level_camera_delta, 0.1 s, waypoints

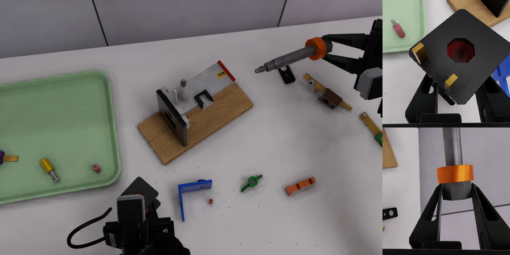R 240 686 418, -91 18 36, 4 -86 51, 31. L -94 829 168, -8 50 86, 100 1 8, 32. Camera 912, 0 93 36, 100 0 0

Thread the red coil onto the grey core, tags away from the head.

R500500500500500500469 L495508493501497500468
